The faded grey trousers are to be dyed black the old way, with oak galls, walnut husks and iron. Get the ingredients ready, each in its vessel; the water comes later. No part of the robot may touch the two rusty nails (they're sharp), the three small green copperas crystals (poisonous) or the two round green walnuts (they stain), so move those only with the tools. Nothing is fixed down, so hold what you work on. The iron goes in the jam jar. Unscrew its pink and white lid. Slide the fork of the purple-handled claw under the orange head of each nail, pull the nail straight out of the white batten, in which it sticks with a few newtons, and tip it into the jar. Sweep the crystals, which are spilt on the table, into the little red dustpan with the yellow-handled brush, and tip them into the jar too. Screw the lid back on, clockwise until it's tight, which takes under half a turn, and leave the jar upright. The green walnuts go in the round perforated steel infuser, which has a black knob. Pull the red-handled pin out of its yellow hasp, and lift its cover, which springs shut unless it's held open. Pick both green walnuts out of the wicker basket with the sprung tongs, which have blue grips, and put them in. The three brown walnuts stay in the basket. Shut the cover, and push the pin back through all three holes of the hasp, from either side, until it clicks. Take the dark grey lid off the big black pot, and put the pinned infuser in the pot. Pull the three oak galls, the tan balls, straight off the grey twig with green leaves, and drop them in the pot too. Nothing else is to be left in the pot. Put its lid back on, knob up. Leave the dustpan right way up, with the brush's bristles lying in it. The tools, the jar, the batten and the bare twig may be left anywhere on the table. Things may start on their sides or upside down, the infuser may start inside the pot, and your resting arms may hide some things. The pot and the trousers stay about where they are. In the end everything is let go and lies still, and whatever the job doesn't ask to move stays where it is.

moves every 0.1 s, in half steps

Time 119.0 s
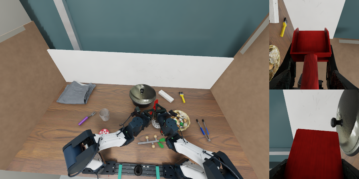C548 R541661361476503597504600497055 L533660349569504572501400505046

L498500504
L498500504
L498500504
hold
hold
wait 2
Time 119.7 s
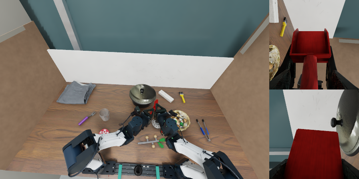C548 R541661361476503597504600497054 L533660349570504571501400505046

hold
L500502500500500500460
L500502500500498500460
L500502500500498500484
L500500500500498500491
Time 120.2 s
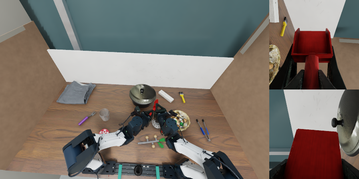C548 R541661361476503597503600498054 L533660349570504571501400505016

L500500500500500500491
L500500500500500500491
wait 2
R502502500500500500524
R502502500500500500524
R500502500500500500515
hold
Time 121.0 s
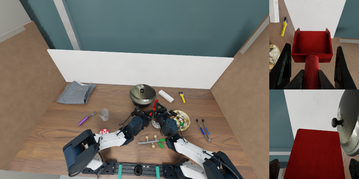C548 R541661361476503597503600498077 L533660349570505571501400505016

hold
hold
R500504500
R500504500
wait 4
R507504482498502498500
R514508463
R523506439498504498500
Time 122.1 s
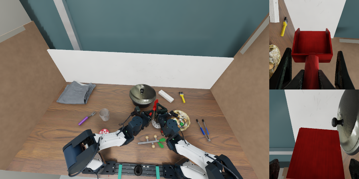C548 R542660358476503597503600498077 L533660349570505571501400505016

R526510425498504496500
R525510445500502492500
R525510471501498490500
R526518503497494480500
R529520521497490474500
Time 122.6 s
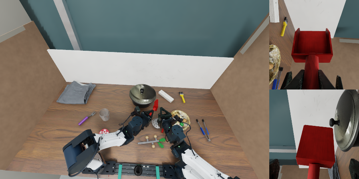C548 R547660352477504597508600498077 L533660349570505571501400505016

R538524534496486468496
R542524540496482464500
R534514536498480466500
R530516537498478466500
R532514540500478464500
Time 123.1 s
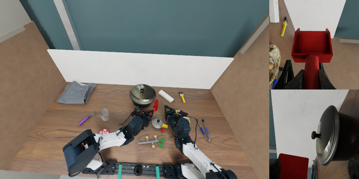C548 R560668361475515596528596492074 L533660349570505571501400505016

R534516538500480466500
R536516538500480464494
R542518540498482464494
R542520540498484466500
R544524540498484464500
